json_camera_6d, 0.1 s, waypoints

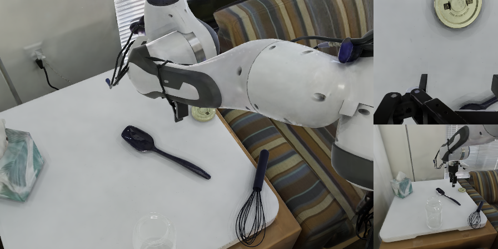R -37 -42 1095, 2 58 81, 42 73 -53, 80. Camera 929, 0 -59 -81
{"arm": {"position": [-0.037, -0.042, 1.095], "rotation": [0.907, -0.352, 0.231, 0.420, 0.734, -0.534], "gripper": 0.080}}

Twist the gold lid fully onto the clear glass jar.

{"arm": {"position": [0.035, -0.083, 1.092], "rotation": [0.587, -0.659, 0.471, 0.810, 0.473, -0.347], "gripper": 0.088}}
